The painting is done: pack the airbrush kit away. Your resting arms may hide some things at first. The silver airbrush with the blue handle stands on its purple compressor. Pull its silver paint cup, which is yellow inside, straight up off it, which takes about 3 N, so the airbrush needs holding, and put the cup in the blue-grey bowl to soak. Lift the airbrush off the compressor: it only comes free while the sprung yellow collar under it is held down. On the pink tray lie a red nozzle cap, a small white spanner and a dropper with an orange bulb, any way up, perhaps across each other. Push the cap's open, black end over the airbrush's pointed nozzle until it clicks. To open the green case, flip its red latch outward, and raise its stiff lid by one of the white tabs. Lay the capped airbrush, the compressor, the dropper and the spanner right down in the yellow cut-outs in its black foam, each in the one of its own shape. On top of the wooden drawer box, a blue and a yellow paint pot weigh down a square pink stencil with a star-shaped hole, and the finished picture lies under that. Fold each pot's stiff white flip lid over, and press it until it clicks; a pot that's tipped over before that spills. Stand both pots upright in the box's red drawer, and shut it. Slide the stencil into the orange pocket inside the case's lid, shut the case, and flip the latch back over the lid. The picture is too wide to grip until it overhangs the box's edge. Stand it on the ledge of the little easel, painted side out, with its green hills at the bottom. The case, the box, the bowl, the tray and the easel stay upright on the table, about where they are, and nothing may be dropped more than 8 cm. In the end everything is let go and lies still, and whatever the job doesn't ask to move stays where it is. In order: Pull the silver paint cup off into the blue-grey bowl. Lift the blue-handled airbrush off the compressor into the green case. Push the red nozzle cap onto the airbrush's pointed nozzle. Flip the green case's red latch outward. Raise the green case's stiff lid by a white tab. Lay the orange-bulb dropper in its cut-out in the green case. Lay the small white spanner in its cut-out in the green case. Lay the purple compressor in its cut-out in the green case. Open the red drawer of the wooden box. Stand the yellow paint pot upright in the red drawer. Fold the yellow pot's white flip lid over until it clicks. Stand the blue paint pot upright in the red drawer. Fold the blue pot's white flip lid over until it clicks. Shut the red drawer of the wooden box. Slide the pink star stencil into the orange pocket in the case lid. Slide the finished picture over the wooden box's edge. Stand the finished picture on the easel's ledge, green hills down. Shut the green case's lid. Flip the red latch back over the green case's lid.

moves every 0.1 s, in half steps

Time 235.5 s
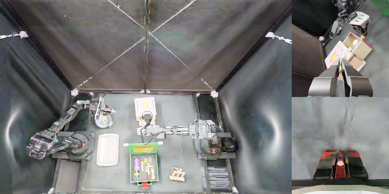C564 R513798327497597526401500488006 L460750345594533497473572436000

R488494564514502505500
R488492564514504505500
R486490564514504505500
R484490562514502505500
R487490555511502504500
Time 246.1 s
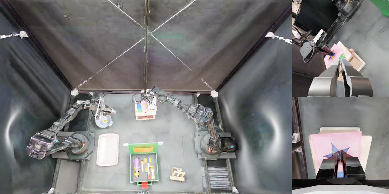C564 R517781370489599498511499401000 L460750345594533497473572436000

R532500513
R532498513
R528500511
R523498510
R517498509
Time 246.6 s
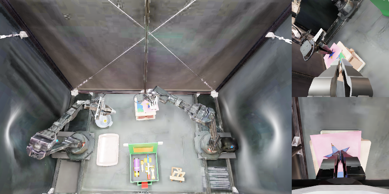C564 R519781371489599498511499401000 L460750345594533497473572436000

R516498511
R516498511
R516500511
R512498509
R508498507
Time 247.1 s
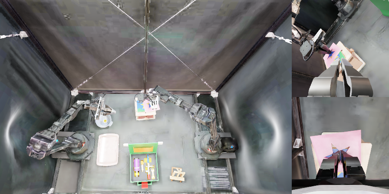C564 R521781372490599498510499401000 L460750345594533497473572436000

R504498502
hold
hold
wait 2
R499480498
R500460500498500501500
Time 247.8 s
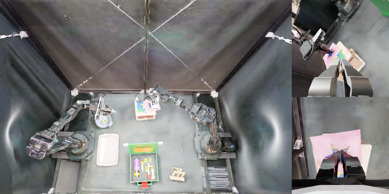C564 R522780372491600498510499401000 L460750345594533497473572436000

R502462499489504508500
R501468502481508517500
R507478502473512523500
R511484502467516525500
R512490496464516525500
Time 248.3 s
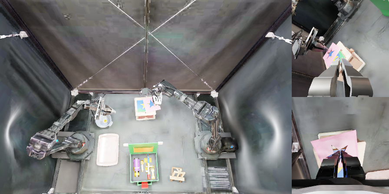C564 R525776372478596482503482402000 L460750345594533497473572436000

R511492494462516526500
R510492493462516526500
R510490493462518526500
R510490493465520527500
R510490493465520527500
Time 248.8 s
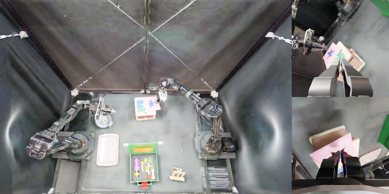C564 R529775372457582462495456410000 L460750345594533497473572436000

R507490492465520527500
R506490495466522528500
R508490497466522528500
R509488498466524528500
R509488498467524525500
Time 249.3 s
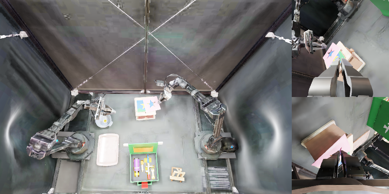C564 R532774372436561453491434425000 L460750345594533497473572436000

R508490497467526525500
R508490497469526526500
R509490498469528526500
R508488501469528526500
R510490503469530526500
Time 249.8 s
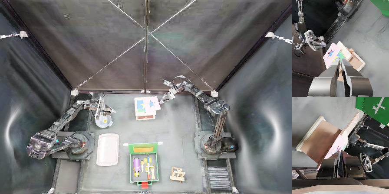C564 R535773372418538458490417445000 L460750345594533497473572436000

R510494503471530525500
R508494501473532523500
R507494502471532522500
R508496504471532522500
R508500504473534521500
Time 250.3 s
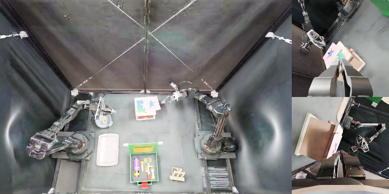C564 R537773373405517474493406466000 L460750345594533497473572436000

R508502504473534521500
R505506504473536518500
R505510504473536518500
R502514503474538515500
R501518502475538514500
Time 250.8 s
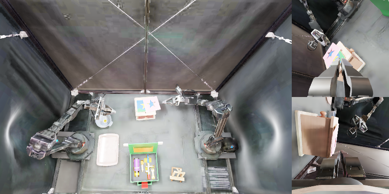C564 R540774375400502500498401486000 L460750345594533497473572436000

R496522498478536511500
R494526495480532507500
R494526495484526505500
R488524494488518504500
R485522496491514502500
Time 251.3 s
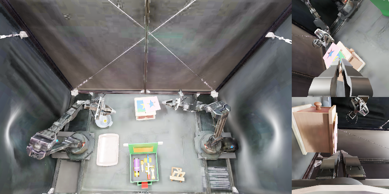C564 R539776376403498522501400496000 L460750345594533497473572436000

R482524496490512500500
R482526493492510499500
R487524492494506499500
R491522492
R494520492
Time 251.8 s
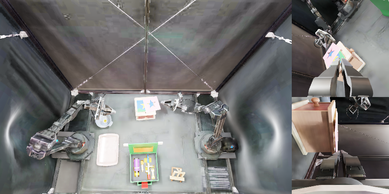C564 R537777377404498529502400499000 L460750345594533497473572436000

R496518491
R496518491
R496512491
R497508492
R499504496
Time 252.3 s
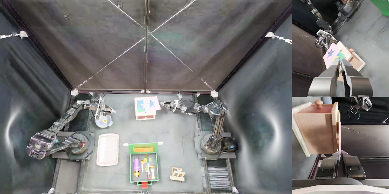C564 R537779375404499528501400500000 L460750345594533497473572436000

hold
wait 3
R500498500500500500534
R500500500500500500534
R500500500500500500525
R500500500500500500506
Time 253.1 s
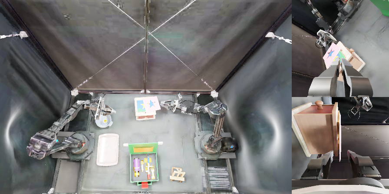C564 R537779375404499528501400500033 L460750345594533497473572436000

hold
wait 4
R488500504
R479500506
R473498508
R480494510
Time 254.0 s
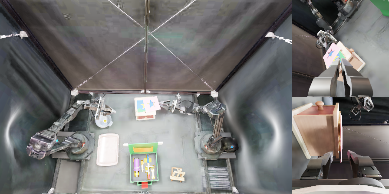C564 R534780375404500528501400500034 L460750345594533497473572436000

R481494512
R482494513
R478494511
R478494511
R478494511
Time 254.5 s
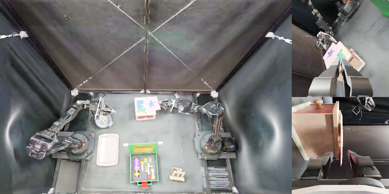C564 R531780376404500528500400500034 L460750345594533497473572436000

R484494509
R490494507
R493492508
R495492506
R496492508
R495492506
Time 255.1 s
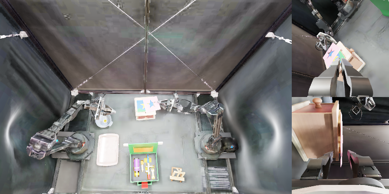C564 R530780377404499528501400500034 L460750345594533497473572436000

R496494505
R497496502
hold
hold
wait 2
R500500500500500500467
